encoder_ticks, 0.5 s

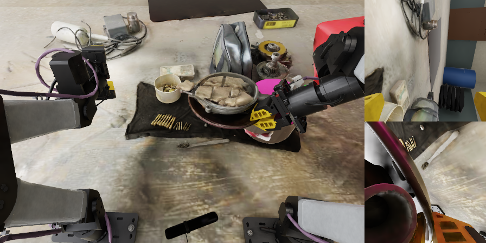R joints -9 71 60 -77 -43 29, 208 -148 179, 13 67 -73, -56 -56 -61, 5. L joints 7 77 31 30 5 -89, 402 262 168, 96 3 -27, 27 1 96, 92. Camera -82 3 548, 60 4 -80, 4 -100 -2
1946,2860,2735,1169,1560,2375,5,2122,2926,2399,2392,2102,1040,92

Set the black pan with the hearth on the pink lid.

1731,2873,2786,1187,1476,2353,0,2122,2926,2399,2392,2102,1040,93
